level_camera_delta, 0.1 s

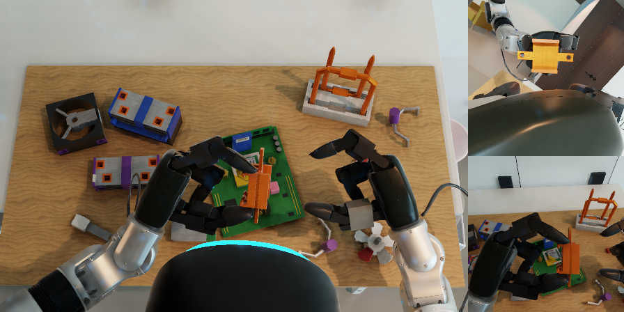R 92 679 251, -100 -10 -2, 4 -61 79, 55, tips -32 50 137, -33 114 128, -56 40 57. L 9 633 222, 99 -5 -12, 7 -59 81, 39, tips 4 60 133, 6 107 136, 43 42 57. Camera 859, -1 92 38, 100 1 0

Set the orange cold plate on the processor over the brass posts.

R499494504506500478461t501513499i503490499 L500500500500500500461i500500500
